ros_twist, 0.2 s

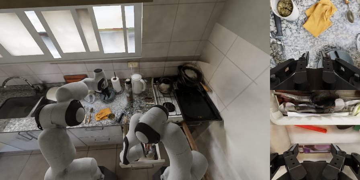R 140 -4 93, -31 0 -95, 3 -100 -1, 74. L 637 266 389, 0 0 -100, 34 94 0, 29. Camera -67 -49 1268, 67 3 -75, 1 -100 -3

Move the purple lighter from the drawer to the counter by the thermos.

right_twist: {linear: {x: -0.002, y: -0.002, z: 0.000}, angular: {x: 0.00, y: 0.00, z: 0.00}}
right_gripper: {position: 0.034}
left_twist: {linear: {x: 0.000, y: 0.000, z: 0.000}, angular: {x: 0.00, y: 0.00, z: 0.00}}
left_gripper: {position: 0.029}
